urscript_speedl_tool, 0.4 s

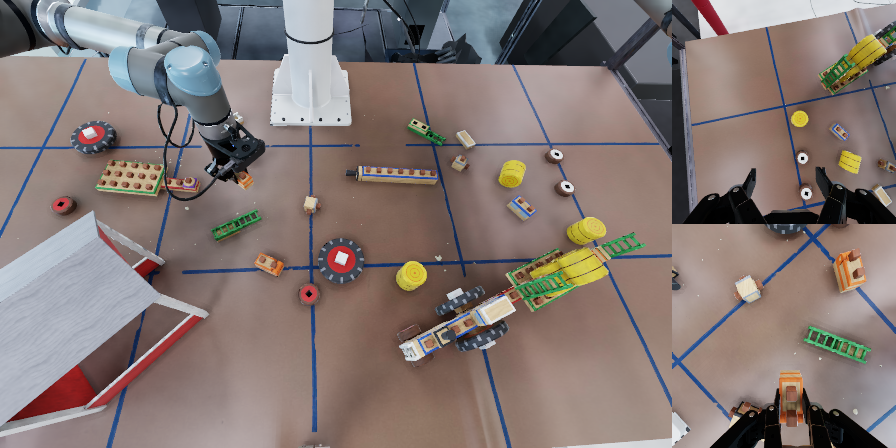R -224 621 428, 0 100 0, -63 0 -78, 32. L 791 443 388, 1 99 -10, -99 3 16, 87. Camera 700, 4 90 42, 100 -5 0

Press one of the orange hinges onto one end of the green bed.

speedl(in_tool([-0.250, 0.148, -0.034, 0.00, -0.01, -0.52]), a=5) # right
rq_move(191) # right
speedl(in_tool([0.000, 0.000, 0.000, 0.00, 0.00, 0.00]), a=5) # left
rq_move(0) # left
